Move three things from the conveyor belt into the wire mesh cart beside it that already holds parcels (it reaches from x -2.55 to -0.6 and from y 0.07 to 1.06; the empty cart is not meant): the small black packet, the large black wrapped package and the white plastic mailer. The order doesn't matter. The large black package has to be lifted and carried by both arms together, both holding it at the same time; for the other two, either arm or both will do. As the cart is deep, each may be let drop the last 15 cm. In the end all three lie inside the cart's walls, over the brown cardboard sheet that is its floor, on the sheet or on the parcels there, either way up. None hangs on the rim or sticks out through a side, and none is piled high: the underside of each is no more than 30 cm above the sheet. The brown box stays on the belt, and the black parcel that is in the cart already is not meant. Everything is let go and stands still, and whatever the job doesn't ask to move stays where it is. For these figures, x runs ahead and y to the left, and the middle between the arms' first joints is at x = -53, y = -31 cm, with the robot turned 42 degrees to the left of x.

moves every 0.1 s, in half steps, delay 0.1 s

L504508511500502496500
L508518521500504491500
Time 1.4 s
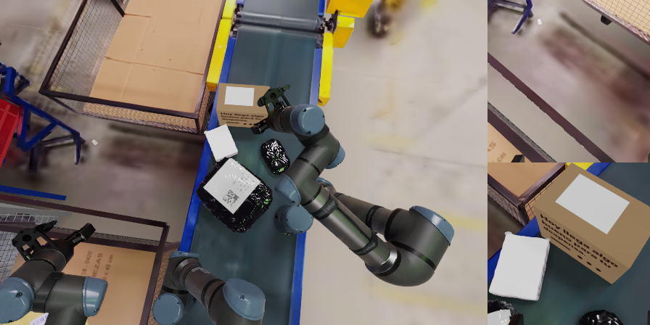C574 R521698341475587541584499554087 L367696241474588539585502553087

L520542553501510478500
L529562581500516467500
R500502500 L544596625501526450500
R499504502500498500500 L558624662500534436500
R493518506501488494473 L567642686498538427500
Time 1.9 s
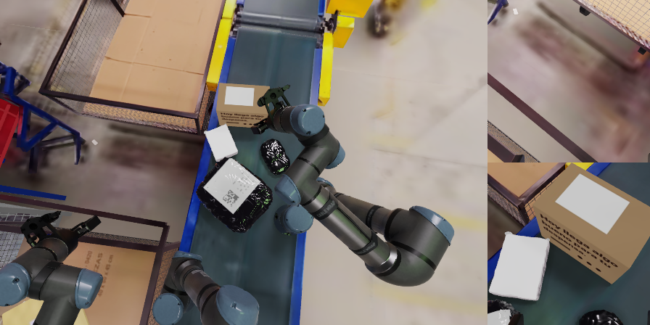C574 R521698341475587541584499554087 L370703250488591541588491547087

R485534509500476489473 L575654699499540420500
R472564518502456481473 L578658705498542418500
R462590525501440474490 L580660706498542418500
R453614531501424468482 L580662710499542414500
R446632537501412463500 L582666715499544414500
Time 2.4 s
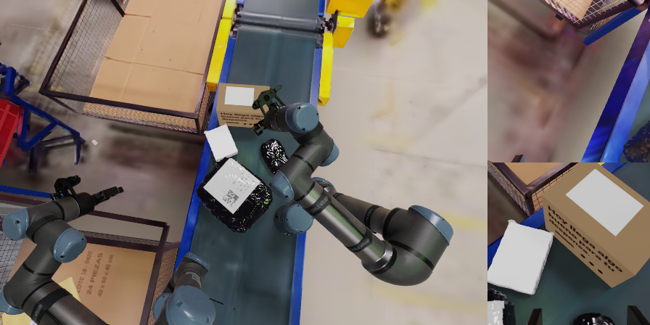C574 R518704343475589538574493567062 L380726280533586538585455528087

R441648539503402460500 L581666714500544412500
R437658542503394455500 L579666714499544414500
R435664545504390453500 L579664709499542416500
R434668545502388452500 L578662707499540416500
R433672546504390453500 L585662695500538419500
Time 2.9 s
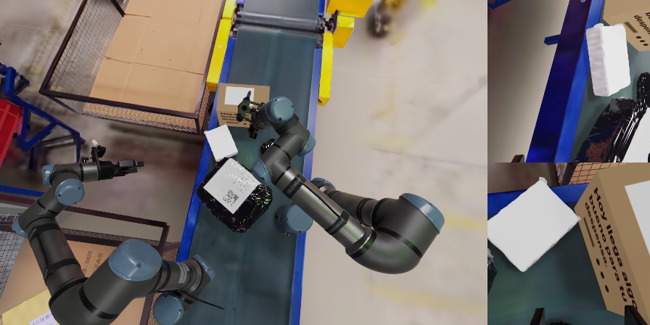C574 R509726349479594527529480594060 L392750312575561525561421511087

R433674546503392455500 L592664684501534421500
R430676547503406460500 L607664665502530424500
R430676547502418466500 L619666649503526427500
R436662544501440474500 L621654625502520433500
R443646538500458480500 L619644605503516440500
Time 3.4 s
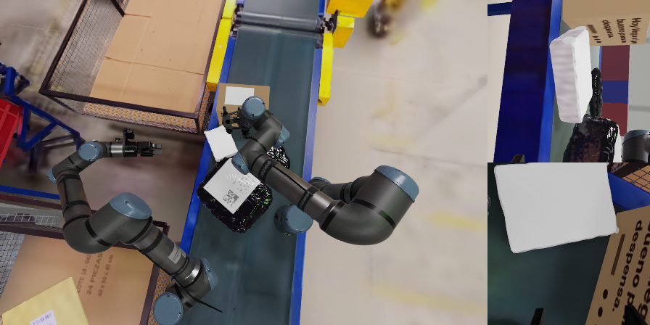C574 R499752357488597519474478594060 L406774339596525509525403502087

R456616530500474489500 L599614578501512454500
R465590524501486494500 L578588555500508465500
R477558516499492497500 L552558535501504478500
R485536509 L531534519501502487500
R491520505 L517518510501502494500
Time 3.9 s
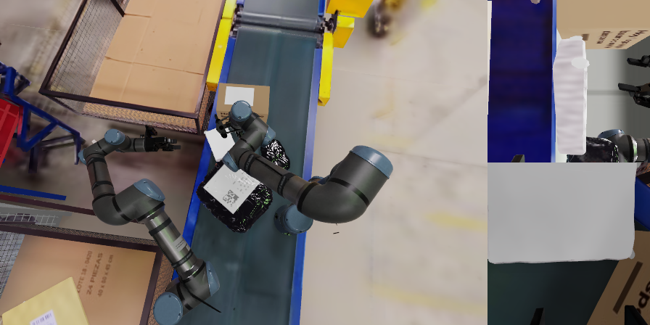C574 R493769361492598518459480589060 L420789350600502503502400500087

R495510502 L508510506
R497504501 L505506502
L502504501
hold
hold
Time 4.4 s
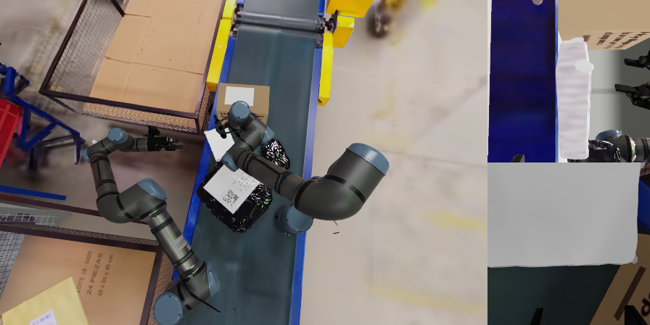C574 R492771361492598517459481589060 L421791351600500503500400500087

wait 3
R499516502
R499532502503502499500
R501572503
R503608503501504498500
R501624503
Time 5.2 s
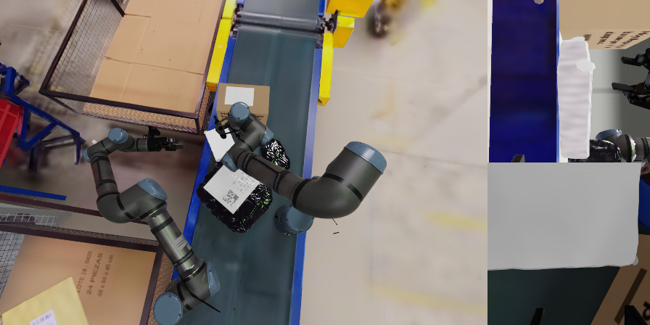C574 R492774362492598518459480589060 L421792351600500502500400500087

R502630501500504500500
R494608495500506500500
R488584488500508500500
R470554475500516500500 L513500501
R453532463498524499500 L526502501
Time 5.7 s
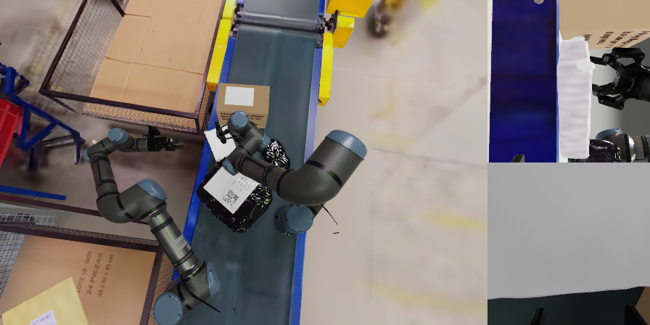C574 R491791362492598519462480590060 L421791351600500502500400500087

R435518449498540499500 L559506500
R419510437498554499500 L589508498
R411506435500562500500 L606508500
R405502437500568500500 L615508499
R426498449500558500500 L607506500
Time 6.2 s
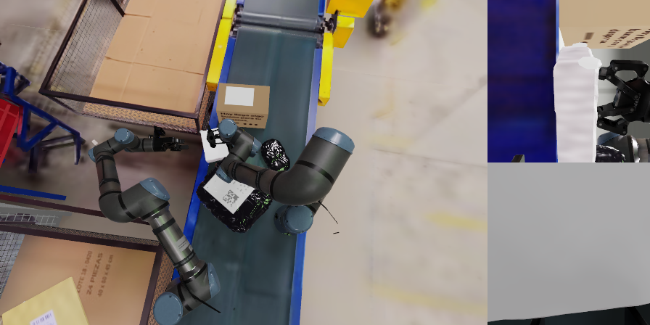C574 R481794355496598519482480596060 L430792351600500502500400500087

R447494461500546500500 L598504501
R484458473500530500500 L574502501500500500460
R513424482501518498500 L553502500500500500460
R534370489500510500500 L531500499500500500460
R545330494 L518500499
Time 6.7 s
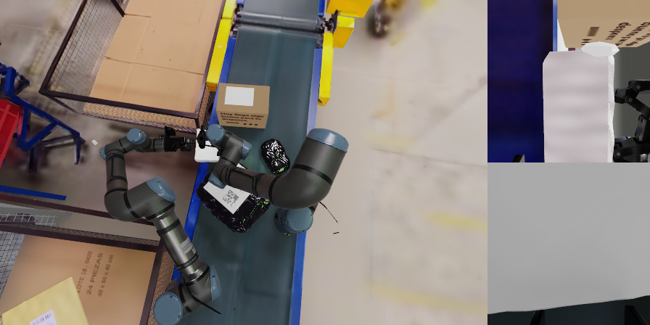C574 R474790349501598520504480598060 L443793351600500502500400500082

R557302495 L509500500500502500460
R566288495 L506500501500502500460
R562314495 L504498502500502500460
R555344494 L502494501498500499460
R540396494 L493470501498500499460
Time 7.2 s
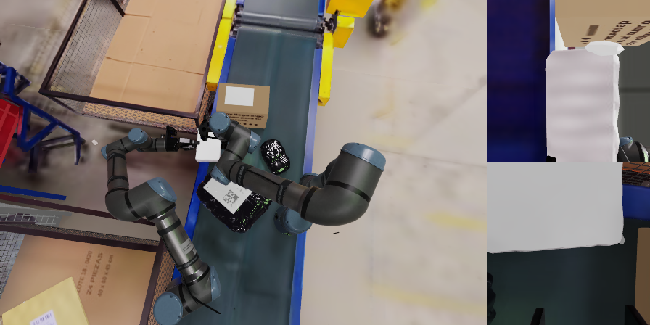C574 R482762349501598520505480598060 L445792351600500502500400500043

R526436496 L485446500498500499460
R514466498 L464416492500500500460
R507484499 L443390485
R504492500 L435396479
R503496499 L434408477
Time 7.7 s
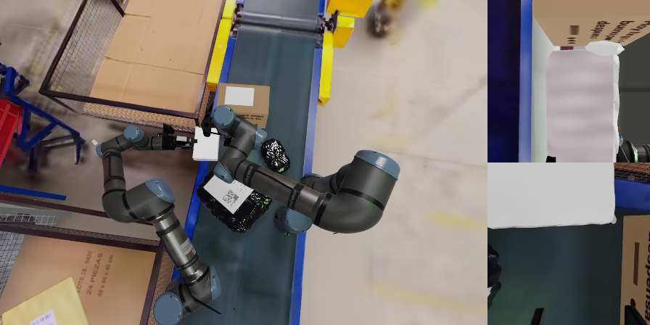C574 R486752349501598520505480598060 L442784350600500502500400500043

L449436481
L465460486
L479478493
L489488495
L495494498
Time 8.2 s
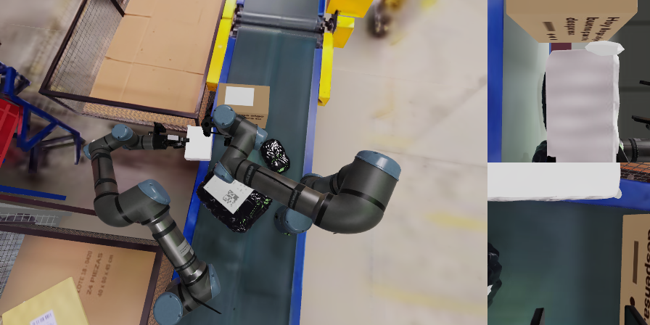C574 R486751348501598520505480598060 L435775348600500502500400500043

L496496498
hold
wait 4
L489494500500498500490
L477488496499496502490
L448472489498490504490
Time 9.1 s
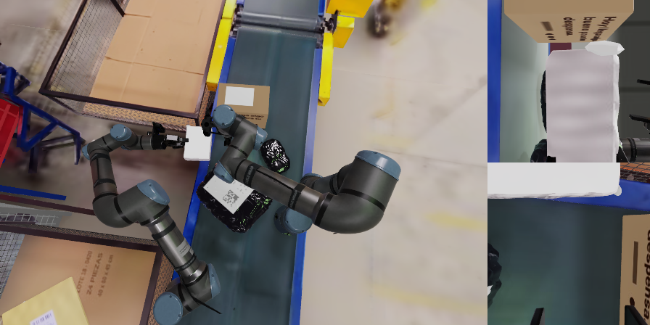C574 R486751348501598520505480598060 L434774348600500502500400500043

L422456482500486504490
L383444462499480506490
L351436446499476508490
L332444420499474508490
L322452399498472510490
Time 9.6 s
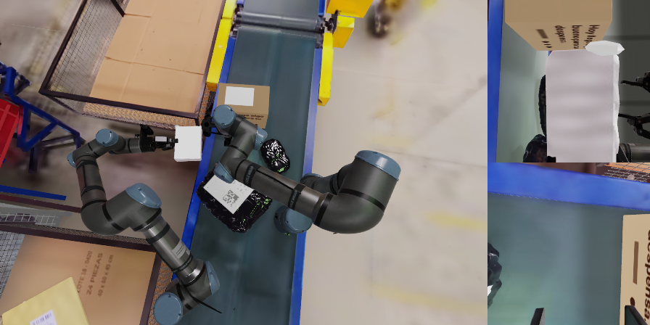C574 R486751348501598520505480598060 L420767344599503510503400501042

L315470370499472508490
L309486345499472508490
L306498327497472507490
L303506314497472507490
L301512309497472507490
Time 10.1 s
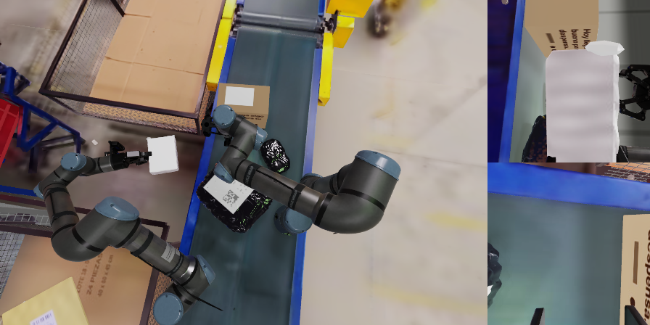C574 R486751348501598520505480598060 L392763324597507524507400502042

L300514306498472505490
L301514304498472505490
L301514304498470505490
L302514303498470505490
L302514303497470507490
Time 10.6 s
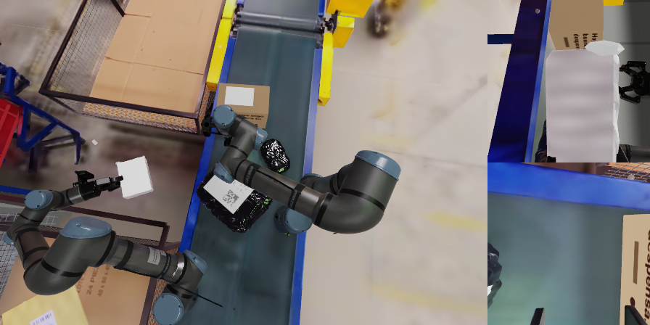C574 R486751348501598519505480598060 L361764295592510538509401505042

L311514302497470507490
L319514304494470508490
L324514297493466510490
L329516291491462511490
L332518283488460512490
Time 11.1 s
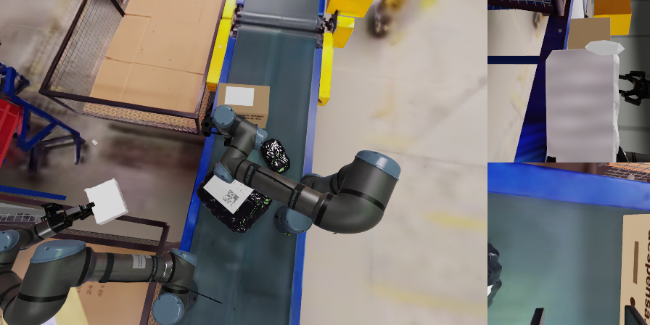C574 R486751348501598519505480598060 L333766266584515552512401509042

L333518277488458512490
L335516274485456513490
L336516272485456513490
L336518272485456513490
L336520270485456513490
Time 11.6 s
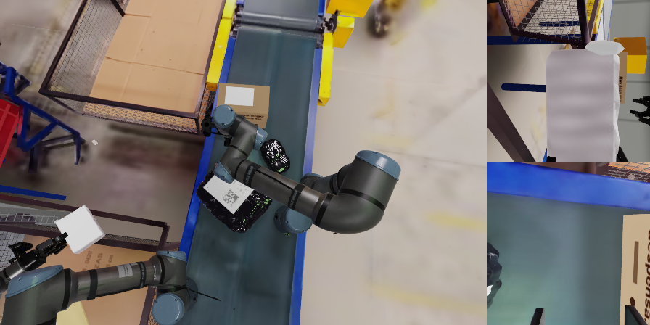C574 R486751348501598519505480598060 L307768233569524568516403518042

L340526276485456513490
L345532280485456513490
L364558306486460511490
L383584331489464510490
L413622373490472507490
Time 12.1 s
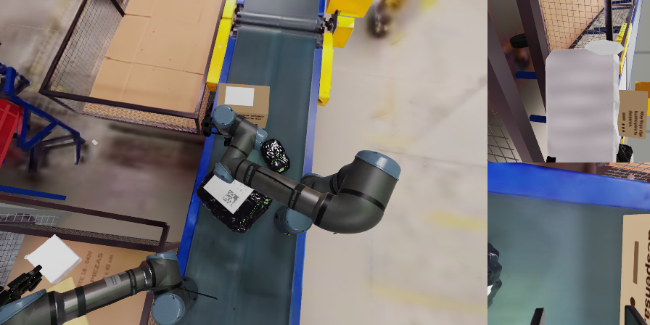C574 R486751348501598519505480598060 L284773200550534579517406529042

L437652406493478506490
L460688438494484504490
L476714461495486502490
L489732475495488502490
L494742484496488500490
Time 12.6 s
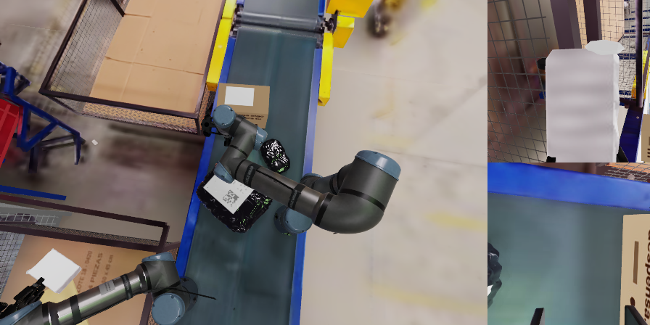C574 R486751348501598519505480598060 L274796186540539583517408535042

L497748488496490500490
L499750488496490500490
L500752491497490501490
L500752491497490503490
L500742491497490503490
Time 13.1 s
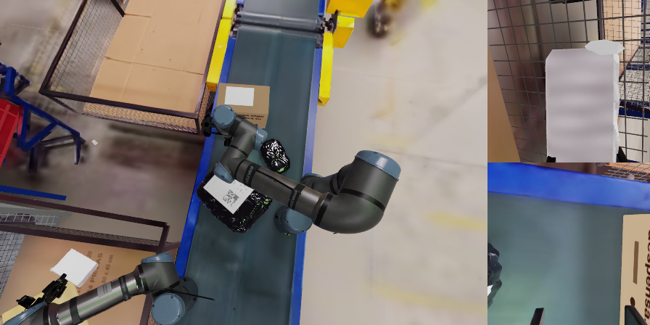C574 R486751348501598519505480598060 L274832184535541584515409538042

L500734491497490503490
L499700488497492501490
L499668488497492501490
L497618483498494499540
L495580478498496499540
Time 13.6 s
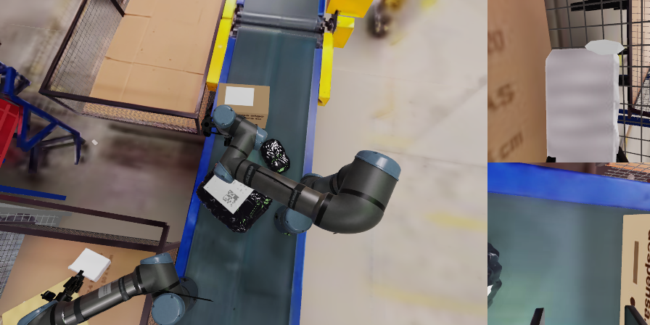C574 R486751348501598519505480598060 L273864182531543585515410540042

L492542474498498499540
L491518472500498500540
L492506474500500500540
L494500480500500500527
L498500486500500500513
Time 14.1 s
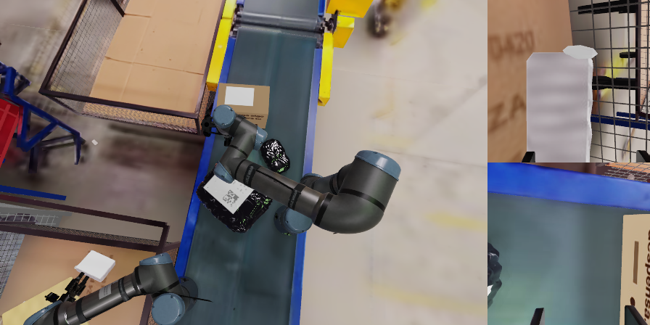C574 R486751348501598519505480598060 L272871178530544585514410541078

L500502491500500500505
L500504496
L501504498
L500504500
L502504501
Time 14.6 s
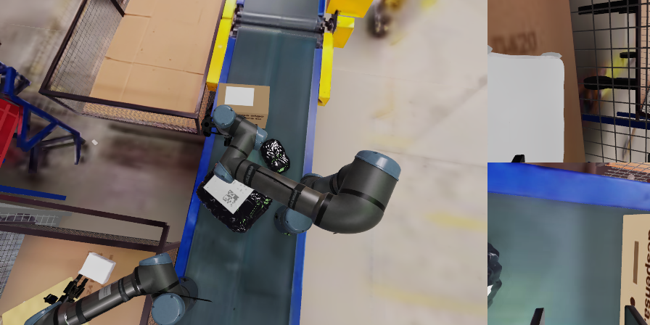C574 R486751348501598519505480598060 L271870176529544585515410541087

L502504501
L502504501
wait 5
L495494491
L493488481
L487466461
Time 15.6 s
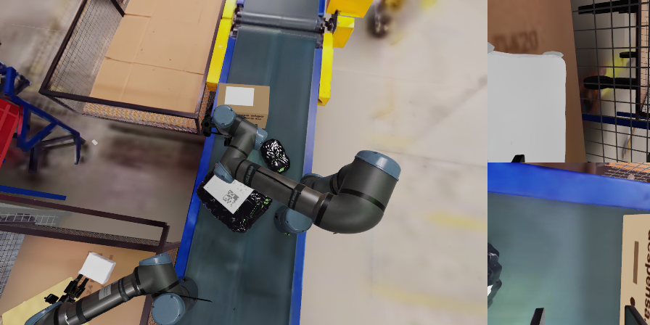C574 R486751348501598519505480598060 L272871176530544585514410541087

L483448446
L481404436
L479366431
L490314445
L500272461
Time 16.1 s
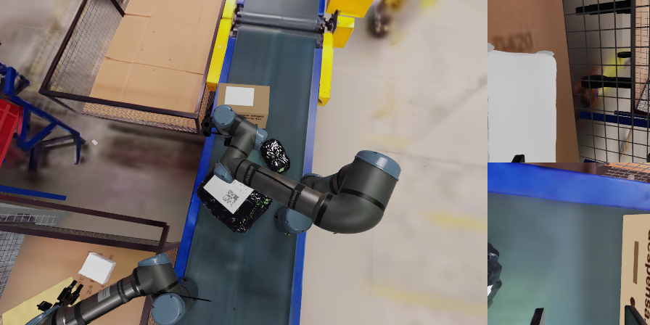C574 R486751348501598519505480598060 L269861169530543585514410541087

L511246481
L518230495
L523226504
L525224509
L529226513
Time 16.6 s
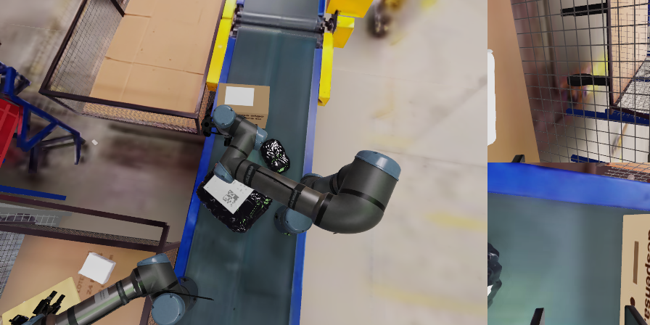C574 R486751348501598519505480598060 L270824165530543585514410541087

L531228514
L551252528498502504500
L570278539497504507500
L608328562492510514500
L638370582489514519500
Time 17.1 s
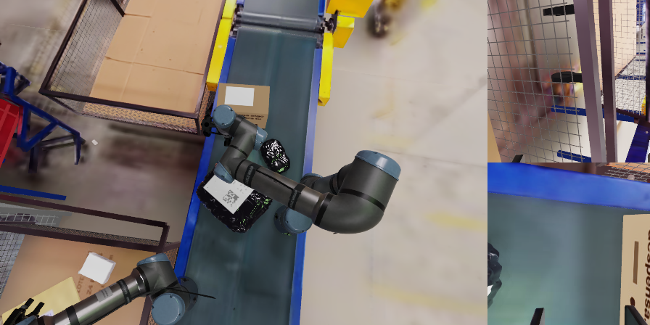C574 R486751348501598519505480598060 L276786168530544585516410542087

L680420608486518526500
L710456628481522531500
L727480638481524533500
L735494644480526535500
L736500647479526537500
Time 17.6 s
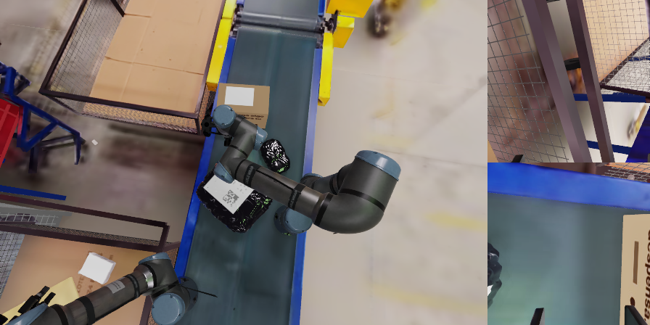C574 R486751348501598519505480598060 L303773184531555578531417546087

L736502647481526537500
L736504647480526539500
L735502646480526539500
R500500500500496500500 L734502648478526538500
R499500497497492501500 L733500650478528538500
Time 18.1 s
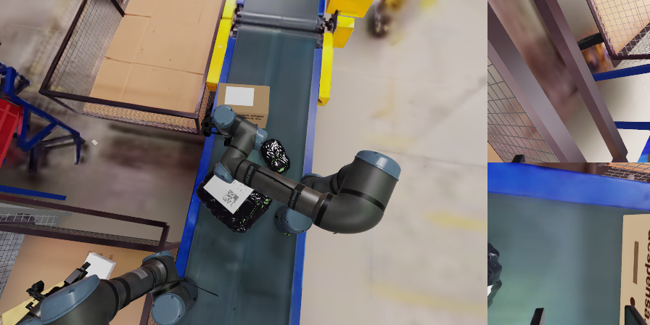C574 R486751348501598519505480598060 L338773206529568567553430548087

R498502495494478504527 L730498651477528540500
R497502492490466508527 L730496651477528540500
R494504489481444513527 L733492654478530543500
R492506483474426519527 L737490656478530543500
R491506481470412524518 L737486649478530543500
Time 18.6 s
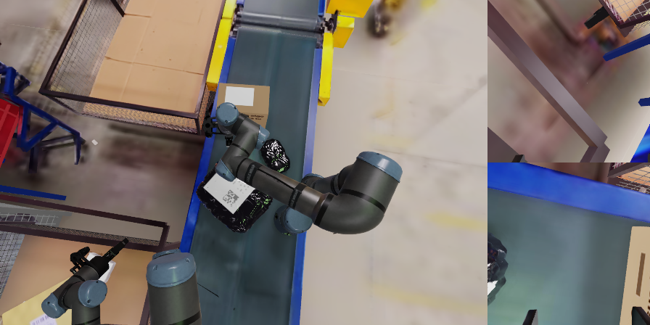C574 R485751348495599515492485599077 L373772230522581554572449546087

R488504479467404525500 L736482642478530543500
R488502479465400528500 L740476620478528543500
R488502479465398528500 L743470599481528542500
R488502477463396527500 L748462562481528542500
R488502477463396527500 L751458533484528541500
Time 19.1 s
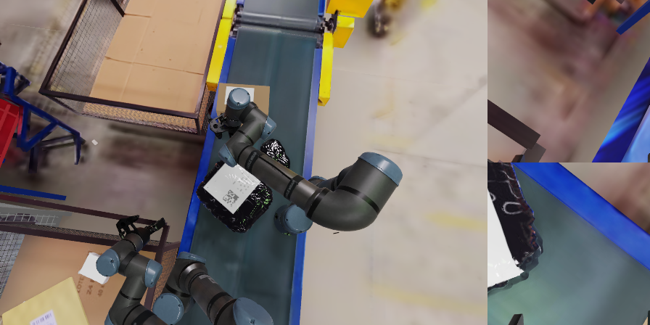C574 R484752344482598491446498584087 L408769250511591540588472539087

R488502477463396527500 L754454492484526539500
R490502478463396529500 L753450465485524537500
R490502478463394529500 L753446441488520532500
R490502478460392530500 L751446425490518526500
R492508479463396529500 L761444419494512519500
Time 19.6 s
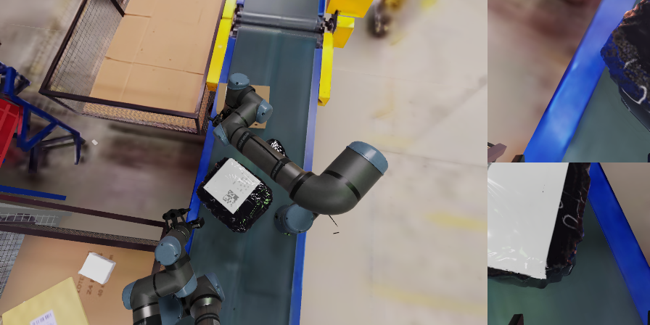C574 R482753341482591462410500543087 L446763250498595530596494528087

R492514479463402527500 L771444412497508512500
R495520482470418522500 L759456418499506508500
R496526485474432519500 L744468422
R496528489482452511500 L703488434
R497528492488468508500 L667504446
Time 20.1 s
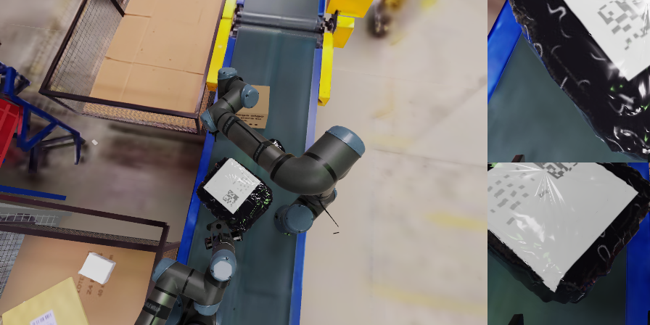C574 R481755338494580441400491497087 L485756238493596527597501523087

R498522495493482506500 L616518462
R499516497497490503500 L577526476
R501510498 L543522487
R500506500 L523516493
L512508497
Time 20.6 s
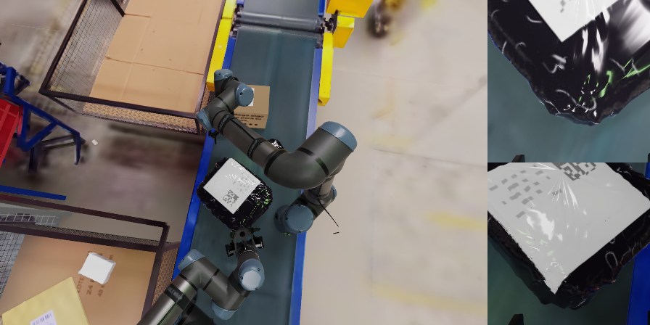C574 R481758337498578437402487487087 L502758233492596527597502523087

L505504498
hold
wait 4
R500510496 L497510501
R500522491 L497522503
R498558475 L494554508
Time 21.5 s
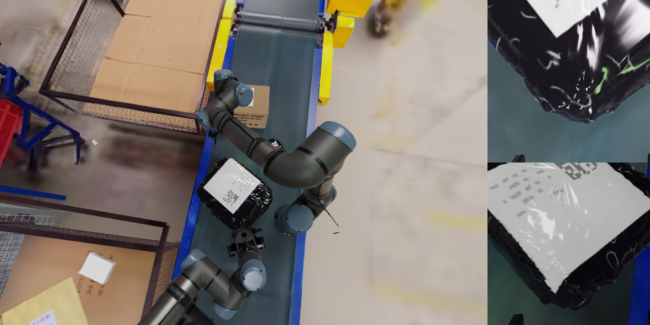C574 R481758337499578437402488487087 L503759232492596528597501523087

R496592461 L492584514
R496620450 L489616519
R497636444500502500500 L487640525500502500500
R499634445 L487638525
R502628448 L488628525
